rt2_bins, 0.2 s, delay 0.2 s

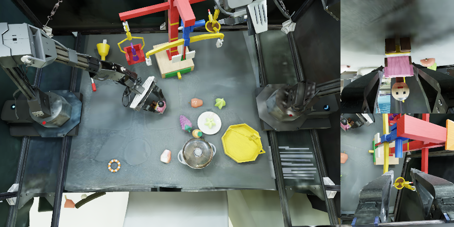R 136 -140 412, 29 56 -78, 83 26 50, 27. L 17 32 36, -35 -63 -69, 87 -50 1, 45. Camera -257 -3 828, 29 0 -96, -2 -100 0

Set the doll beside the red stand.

0 128 128 128 128 128 128 143 128 128 128 127 128 128 1
